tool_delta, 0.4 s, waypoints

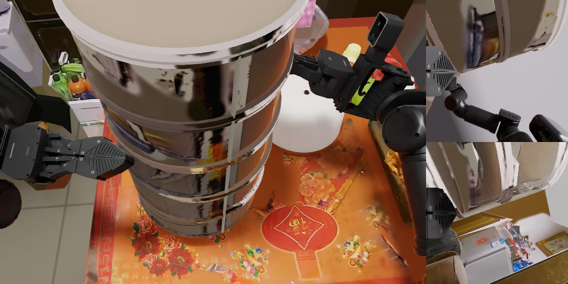R 67 416 461, -96 -19 19, 12 33 94, 0. L -128 413 238, 97 -20 -17, -10 32 -94, 0. Camera 762, 0 84 54, 100 0 0

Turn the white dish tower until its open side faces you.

R502478492510505494500 L500484485507504494501
